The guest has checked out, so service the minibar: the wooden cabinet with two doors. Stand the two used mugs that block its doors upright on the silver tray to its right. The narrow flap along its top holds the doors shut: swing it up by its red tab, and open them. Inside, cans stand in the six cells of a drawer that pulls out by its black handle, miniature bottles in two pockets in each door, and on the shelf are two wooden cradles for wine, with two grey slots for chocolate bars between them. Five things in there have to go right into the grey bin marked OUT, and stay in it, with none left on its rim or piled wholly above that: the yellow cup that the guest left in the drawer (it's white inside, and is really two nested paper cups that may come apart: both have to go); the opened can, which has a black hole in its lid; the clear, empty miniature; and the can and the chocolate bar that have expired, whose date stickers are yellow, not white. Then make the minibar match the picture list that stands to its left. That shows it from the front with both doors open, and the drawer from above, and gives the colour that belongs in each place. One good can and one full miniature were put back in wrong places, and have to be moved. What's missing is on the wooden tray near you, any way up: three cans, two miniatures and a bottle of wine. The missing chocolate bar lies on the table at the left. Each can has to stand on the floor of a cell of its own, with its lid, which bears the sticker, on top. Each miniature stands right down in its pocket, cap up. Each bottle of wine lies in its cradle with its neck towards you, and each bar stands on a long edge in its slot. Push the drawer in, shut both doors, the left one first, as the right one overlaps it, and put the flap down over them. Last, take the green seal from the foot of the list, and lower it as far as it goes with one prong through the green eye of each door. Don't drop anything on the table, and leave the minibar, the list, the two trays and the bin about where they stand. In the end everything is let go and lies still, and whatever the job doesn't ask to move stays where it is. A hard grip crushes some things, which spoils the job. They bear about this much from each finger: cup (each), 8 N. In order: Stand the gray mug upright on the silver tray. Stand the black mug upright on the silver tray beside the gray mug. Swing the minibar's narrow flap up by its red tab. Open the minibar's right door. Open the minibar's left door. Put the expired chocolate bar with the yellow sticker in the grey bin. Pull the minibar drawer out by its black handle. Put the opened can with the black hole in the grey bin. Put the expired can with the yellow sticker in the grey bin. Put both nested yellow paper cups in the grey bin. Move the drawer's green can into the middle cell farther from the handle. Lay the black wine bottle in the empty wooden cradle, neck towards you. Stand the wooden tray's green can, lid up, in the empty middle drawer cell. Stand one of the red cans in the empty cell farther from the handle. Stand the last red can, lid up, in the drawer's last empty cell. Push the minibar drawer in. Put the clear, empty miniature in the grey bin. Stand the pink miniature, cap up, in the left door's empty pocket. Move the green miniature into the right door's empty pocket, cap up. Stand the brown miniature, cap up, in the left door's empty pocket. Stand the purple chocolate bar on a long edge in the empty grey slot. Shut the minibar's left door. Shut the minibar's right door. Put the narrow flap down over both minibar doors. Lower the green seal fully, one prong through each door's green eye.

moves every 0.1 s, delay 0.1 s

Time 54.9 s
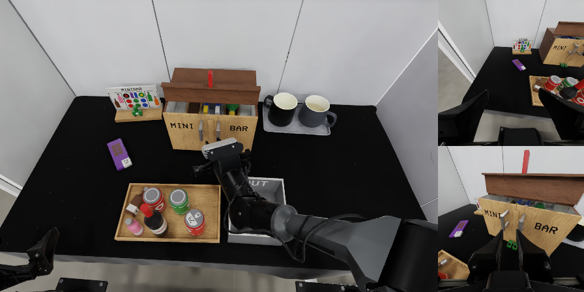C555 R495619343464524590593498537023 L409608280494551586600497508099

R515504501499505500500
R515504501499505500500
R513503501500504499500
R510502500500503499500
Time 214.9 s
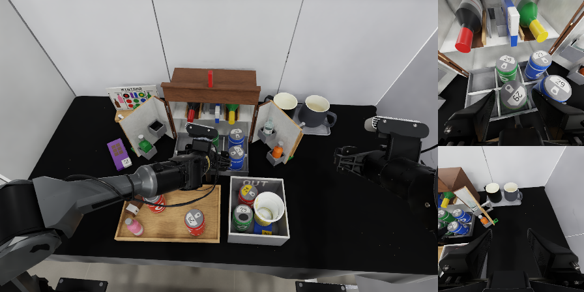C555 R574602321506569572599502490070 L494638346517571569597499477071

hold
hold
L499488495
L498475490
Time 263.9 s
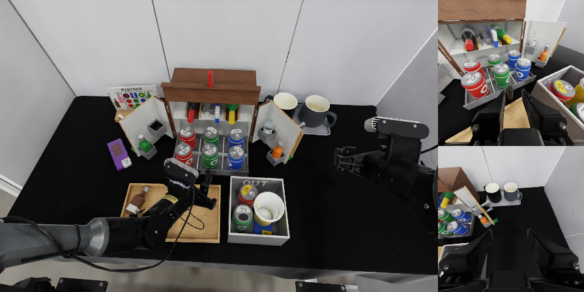C555 R574602321506569572599502489070 L491633324545546577587497451030

L495511499499498503500
L496509499499499503500
L496508499
L496508499
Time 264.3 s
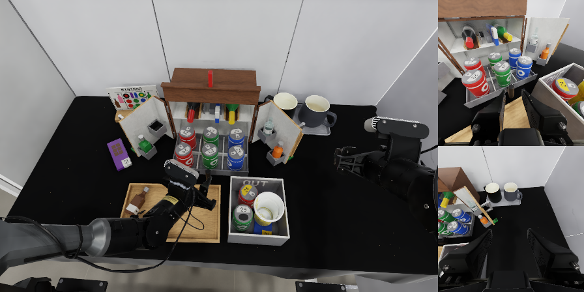C555 R574602321506569572599502489070 L490634324544547577587498451030

L496508499
L497507499
L498505500
L499502500
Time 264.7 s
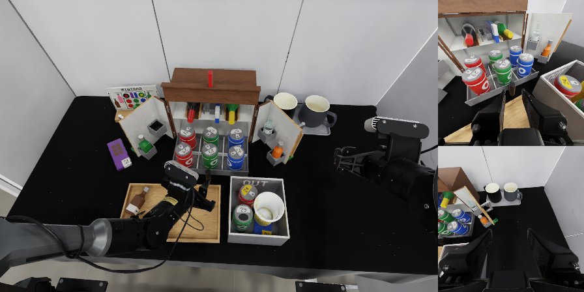C555 R574602321506569572599502489070 L489636324542548577588499452030

hold
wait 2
L503503507
L506506512
L508507515
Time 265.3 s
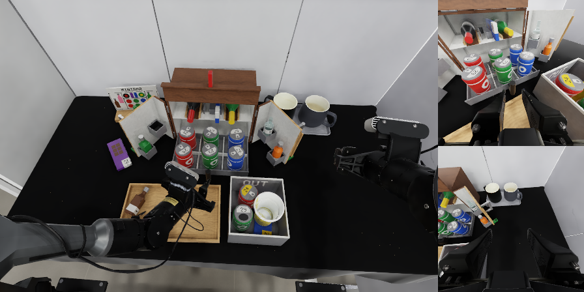C555 R574602321506569572599502489070 L489637324542549576588500452030

L509502513
L509500511501500497500
L509499510500500497500
L508499510
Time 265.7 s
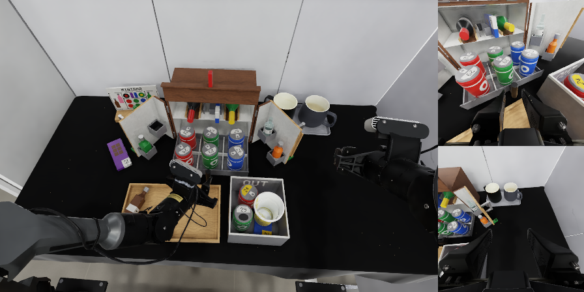C555 R574602321506569572599502489070 L490640327541550577588501452030

L508498511
L508499510
L508500510
L507499507
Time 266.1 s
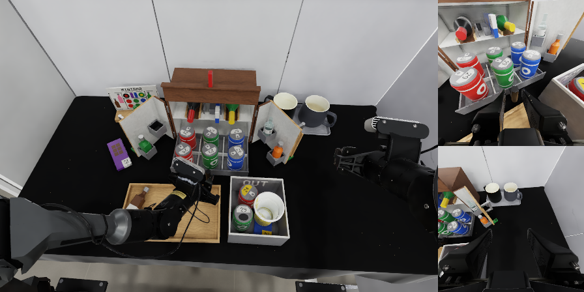C555 R574602321506569572599502489070 L491641330540549577588501453030

L506498504
L505497502
L505497502500501498495
L505497502500501498495
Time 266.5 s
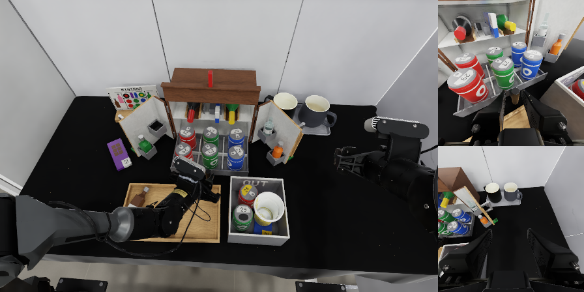C555 R574602321506569572599502489070 L492641331541549577588501453029

L504498501500501498491
L503499501500501499491
L501500500500500500491
L500500500500500500491
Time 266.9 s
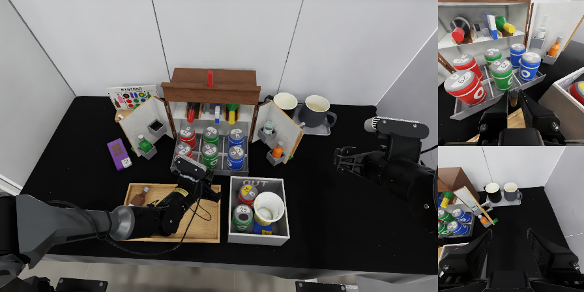C555 R574602321506569572599502489070 L493641331542548577588499452017

L500500500500500500493
L500500500500500500495
L500500500500500500495
L500500500500500500505
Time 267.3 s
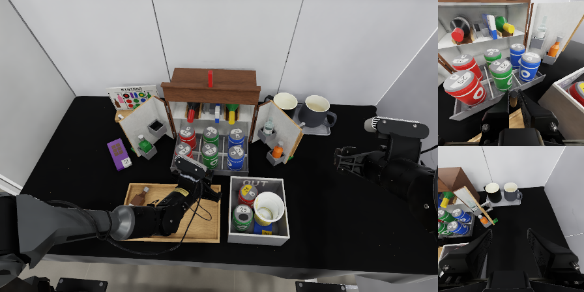C555 R574602321506569572599502489070 L493641331542548577588499452015

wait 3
L500500511
L500499523
L502499534
L502499540
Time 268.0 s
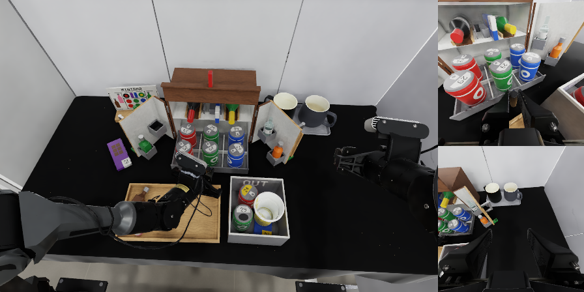C555 R574602321506569572599502489070 L493641335542548577588499452015

L502499542
L502498542
L502499540
L502499536
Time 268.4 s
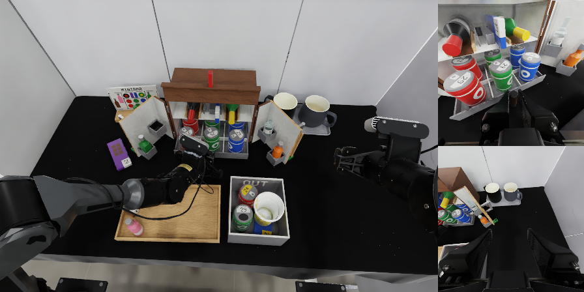C555 R574602321506569572599502489070 L494641349542548577588499452015

L502499528
L501499523
L501499519
L501499517
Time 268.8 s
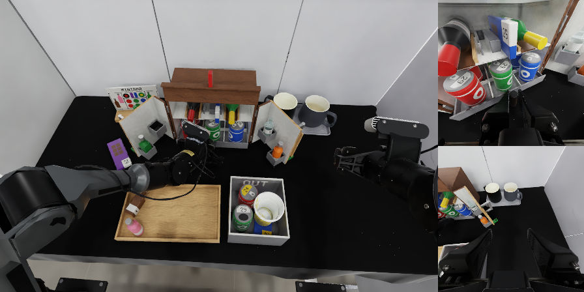C555 R574602321506569572599502489070 L495641359542548577588499452015

L501499514
L501499511
L500499510
L500499510
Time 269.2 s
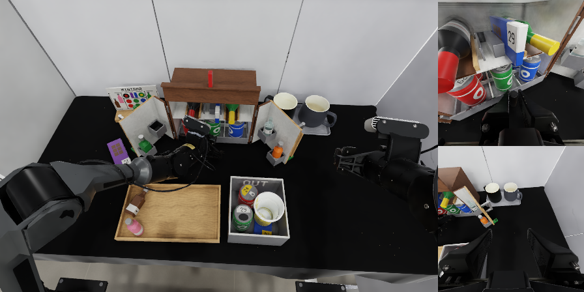C555 R574602321506569572599502489070 L495641363542548577588499452015

L500499510
L501499509
L501499506
L501499504
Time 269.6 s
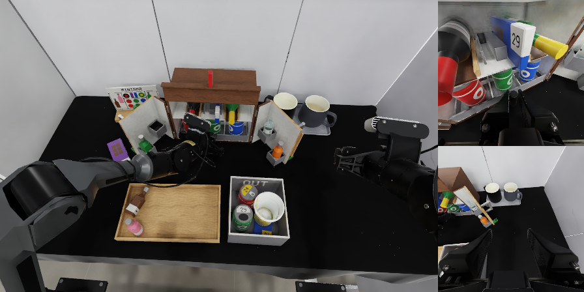C555 R574602321506569572599502489070 L495641365542549576588499452015

L501499504501500500507
L501499504
L501499504
L501499504
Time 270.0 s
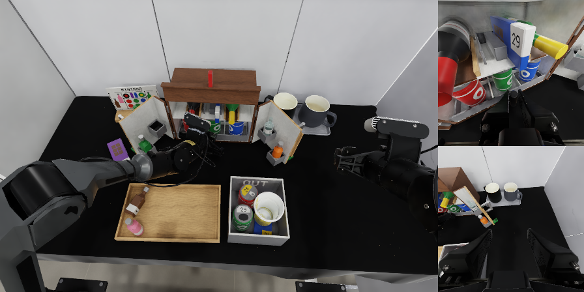C555 R574602321506569572599502489070 L495641365543549576588499452015

L501499504
L501499504501499500514
L501499504501499500512
L500499503501499500507
L499498502
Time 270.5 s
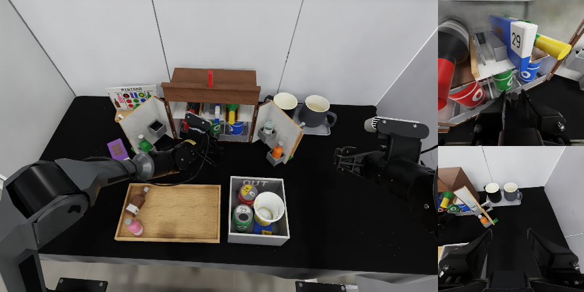C555 R574602321506569572599502489070 L496641366542549576588499452027

L499498501
L499498501
L499498501
L499498501
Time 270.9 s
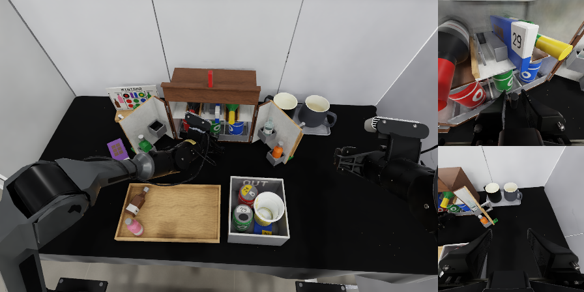C555 R574602321506569572599502489070 L495641366542549577588499452027

hold
hold
hold
L494492488
L489484477
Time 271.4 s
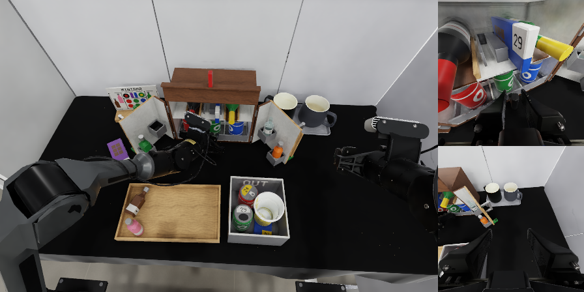C555 R574602321506569572599502489070 L495641367542548577588499453027

L500473467500505497500
L515465462501510495500
L531469466500514494500
L539478470498515495500
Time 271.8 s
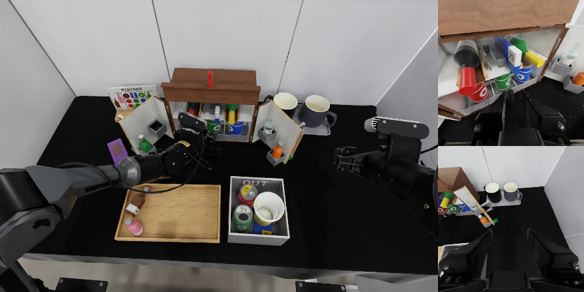C555 R574602321506569572599502489070 L495631359547545576586497449027

L541486474497516496500
L530490482497511497500
L531490483497511498500
L535490483496511499500
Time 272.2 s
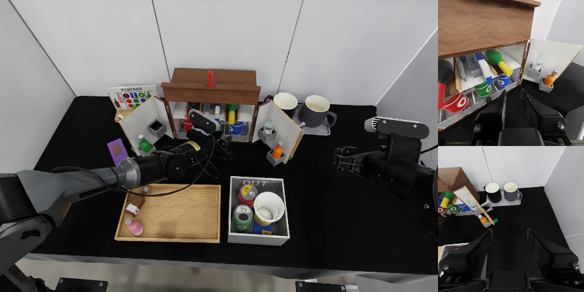C555 R574602321506569572599502489070 L506626352559543569578492438027

L541490481495513499500
L544492482496512501505
L544494485496511503505
L539494494498506505500
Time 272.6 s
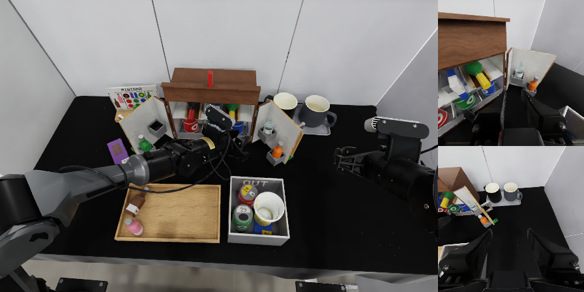C555 R574602321506569572599502489070 L518620349567543560570489429030

L531496498498503506500
L519498501500498506500
L515494509503493505500
L515487518506490504500
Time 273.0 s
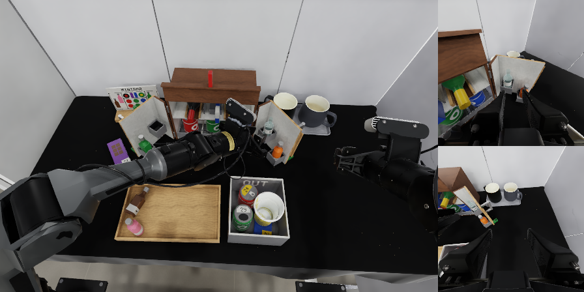C555 R574602321506569572599502489070 L528617349568545558568491427031

L513481522508488501500
L509479521508488500500
L504487513505491500500
L500495507503495501500
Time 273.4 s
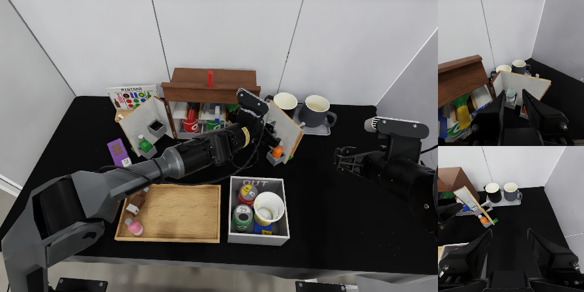C555 R574602321506569572599502489070 L533610355562539568575497434031

L499502502501497502500
L499503500
L499503500
L499503499
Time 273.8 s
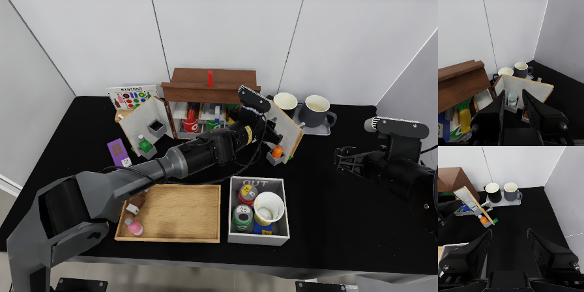C555 R574602321506569572599502489070 L534609356560538570576498436031

L499502500
hold
hold
hold
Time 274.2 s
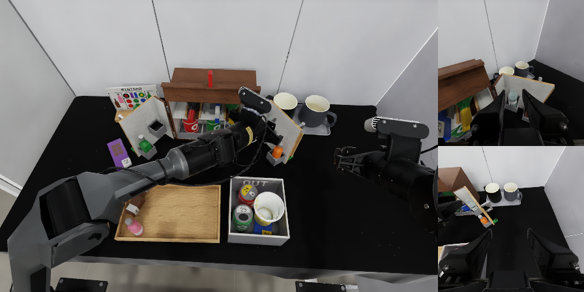C555 R574602321506569572599502489070 L533610356559539571577499436031

hold
hold
L504506504
L507513509
L509518512
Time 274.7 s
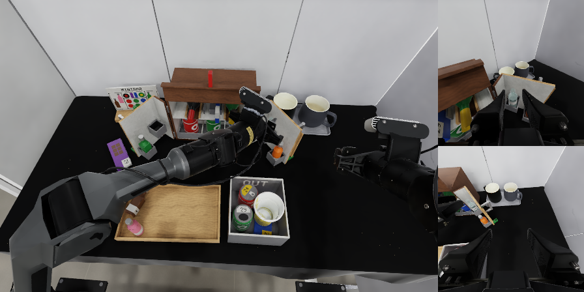C555 R574602321506569572599502489070 L534611357559539571577499437031

L509521514
L507518513
L506513512
L504506508
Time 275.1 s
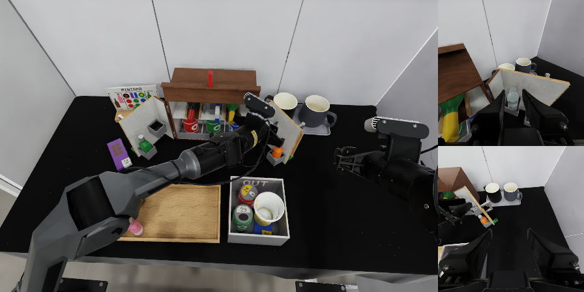C555 R574602321506569572599502489070 L537618360557540571578500437031

L502500505
L501497502500501498495
L501496502500501498495
L501497502500501498492
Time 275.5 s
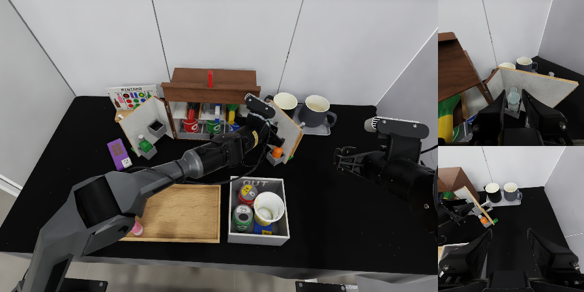C555 R574602321506569572599502489070 L537620361557540572578500437029

L501497501500501498492
L500499501500501499492
L500500501500501499492
L500500500500500500492
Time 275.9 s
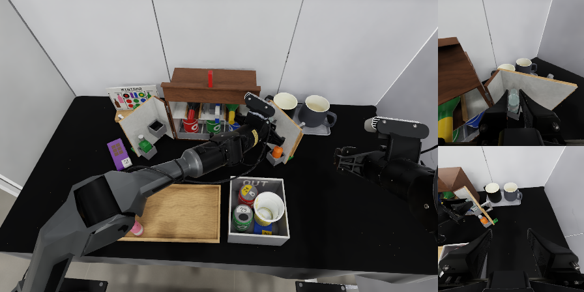C555 R574602321506569572599502489070 L538619362559539571578499437017

L500501500500500500493
L499501499500500500495
L499501499500500500495
L500501499500500500495
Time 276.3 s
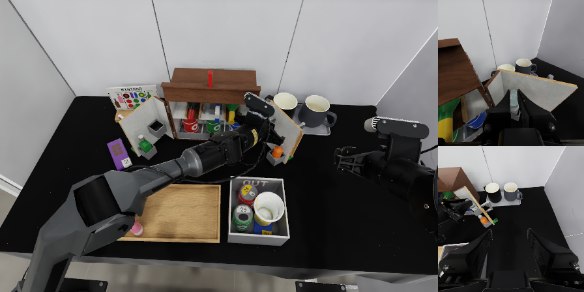C555 R574602321506569572599502489070 L538619362559538571577499437012

L499490499500500501506
L499478499
L499470499
L498463499
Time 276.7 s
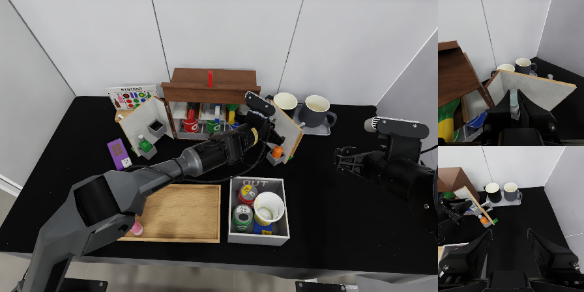C555 R574602321506569572599502489070 L538618362559540570577499436012

L499469499
L499476498
L500483498
L500486498
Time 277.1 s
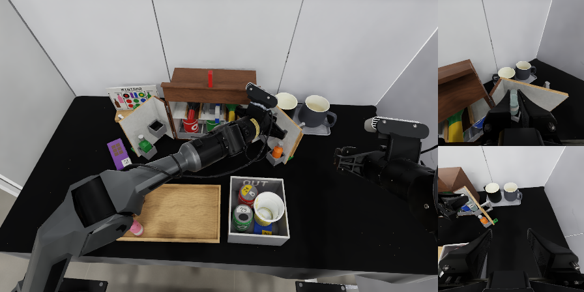C555 R574602321506569572599502489070 L538613362558541570577499437012

L500486499
L500486498
L500488499
L500491499
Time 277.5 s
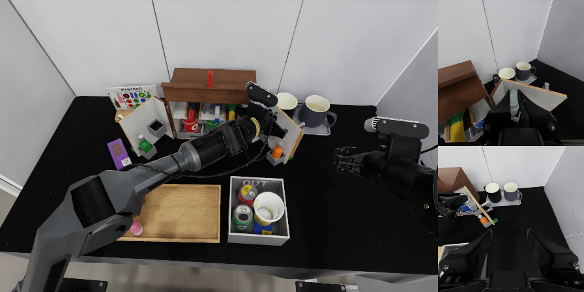C555 R574602321506569572599502489070 L537611362558540571578499437012

L501495499
hold
hold
hold
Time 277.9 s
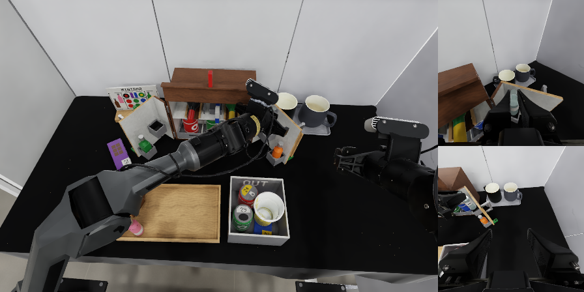C555 R574602321506569572599502489070 L538609361558539571578499437012

hold
L497492498500501501500
L494484496499502503500
L489487489496506508500
L486493483493509512500
L486505479492512514500
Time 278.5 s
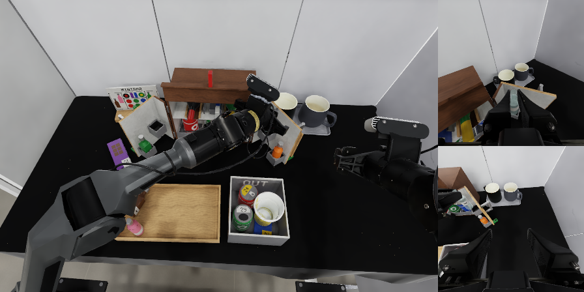C555 R574602321506569572599502489070 L536606359559544568575502434012

L487515477491514514500
L491520474490516512500
L493523472490518511500
L497521470490520509500
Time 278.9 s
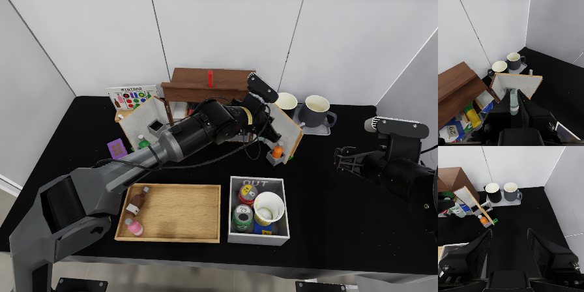C555 R574602321506569572599502489070 L533607351562557553562505422012

L499517469491521506500
L502512468492522503500
L503508468493522501500
L505503469494522498500
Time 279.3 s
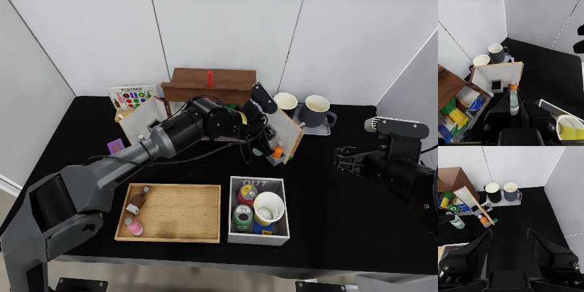C555 R574602321506569572599502489070 L533610341569565532542501409012

L506501469495522496500
L506499470496522494500
L506498471497521493500
L505500473497521493500
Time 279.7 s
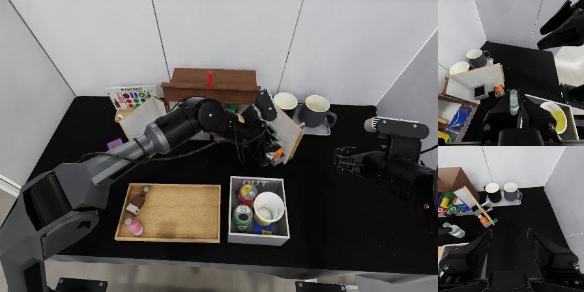C555 R574602321506569572599502489070 L536608331578562511518496402012

L505502474497521492500
L502505482497514495500
L502508484497514494500
L502511485497513495500
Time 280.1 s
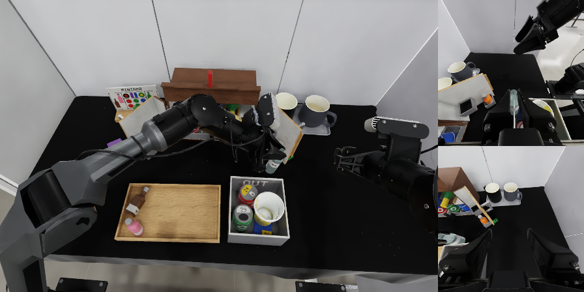C555 R574602321506569572599502489070 L537605324584554495497496400012

L502512486497513495500
L501514487497512495500
L500515488497511495500
L500515489497511495500
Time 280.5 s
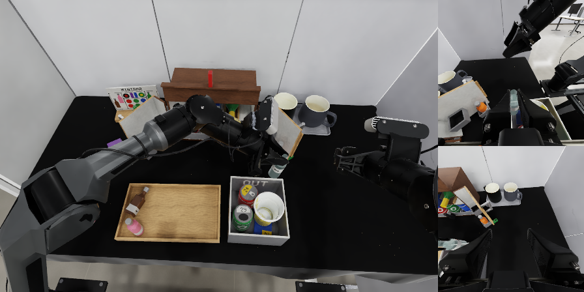C555 R574602321506569572599502489070 L538605320586548484483497401012

L500514491497510496500
L499514491497510495500
L498514491498511494500
L498513493498508494500
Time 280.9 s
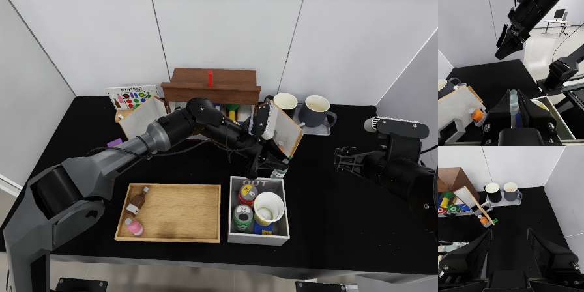C555 R574602321506569572599502489070 L538606317587543476473501404012

L498512495497505497500
L499511497496503499500
L499510498495501501500
L498510498495501501500
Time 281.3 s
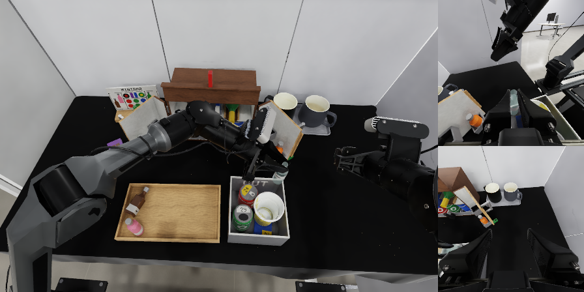C555 R574602321506569572599502489070 L538607316588539472468504405012

L498509499495501501500
L498508499496501501500
L499506499497500501500
L500503499
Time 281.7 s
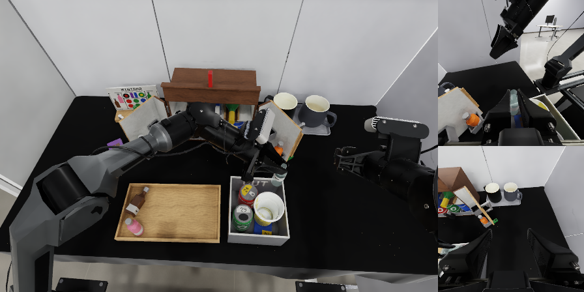C555 R574602321506569572599502489070 L538609316587539470467500406012

hold
hold
hold
L501508500
L501516500
